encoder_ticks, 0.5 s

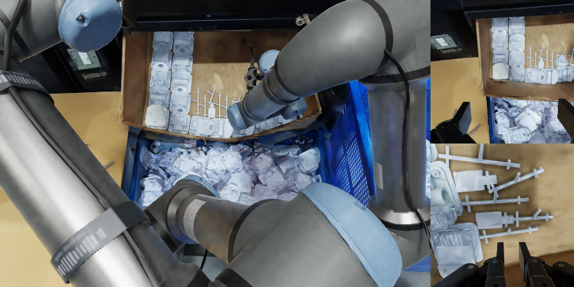R joints -63 -125 -116 -8 67 -62, 652 -148 25, 48 -20 -86, 87 -4 49, 18. L joints -44 -53 -109 -84 70 40, 374 281 485, 52 3 -86, 1 -100 -3, 88. Camera -146 22 856, 55 5 -83, 5 -100 -3
1336,627,723,1962,2809,1341,18,1544,1451,802,1093,2841,2509,88

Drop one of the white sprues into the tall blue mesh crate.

1316,538,775,2006,2819,1328,17,1544,1451,802,1093,2841,2509,88
